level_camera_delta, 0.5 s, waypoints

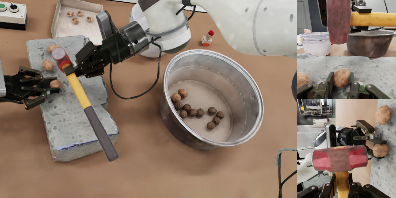R -52 628 443, -79 32 -52, 29 95 15, 25. L -103 733 464, 92 16 35, 35 1 -94, 32. Camera 847, 22 83 52, 97 -25 0

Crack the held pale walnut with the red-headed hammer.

R520520501523505451475 L499507502499499502468
